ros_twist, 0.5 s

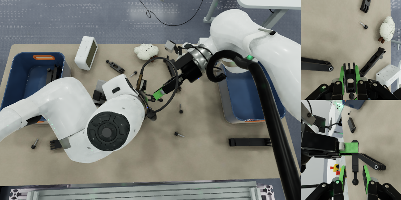R 526 -46 129, -47 79 -38, 48 -13 -87, 39. L 523 11 124, 49 -13 -86, 83 -25 51, 22. Camera 300 3 717, 33 -4 -94, -2 -100 3

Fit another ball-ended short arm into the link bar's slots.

right_twist: {linear: {x: -0.012, y: 0.022, z: -0.011}, angular: {x: 0.00, y: 0.01, z: 0.00}}
right_gripper: {position: 0.000}
left_twist: {linear: {x: 0.000, y: 0.000, z: 0.000}, angular: {x: 0.00, y: 0.00, z: 0.00}}
left_gripper: {position: 0.000}
